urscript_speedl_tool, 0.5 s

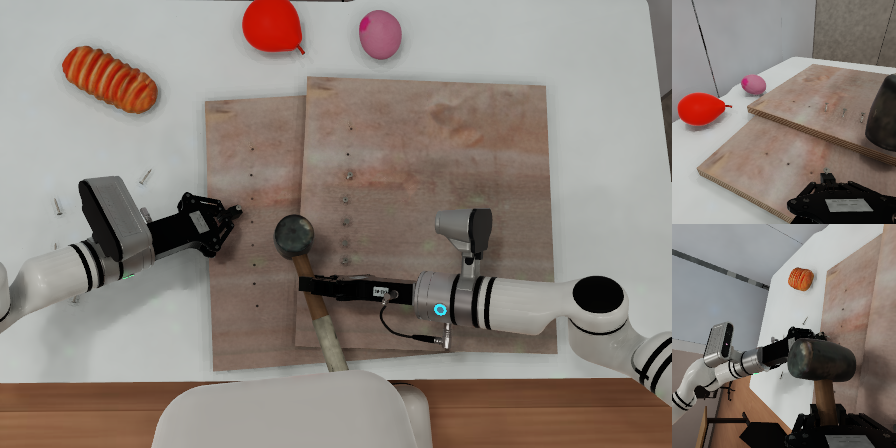R -3 777 99, -89 44 14, 46 87 20, 24. L -112 840 204, 74 52 43, 51 -1 -86, 1. Camera 881, 3 98 22, 100 -3 0

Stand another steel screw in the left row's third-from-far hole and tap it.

speedl(in_tool([0.000, 0.000, 0.000, 0.00, 0.00, 0.00]), a=5) # right
rq_move(255) # right
speedl(in_tool([0.009, -0.009, 0.021, 0.00, 0.00, 0.00]), a=5) # left
rq_move(255) # left
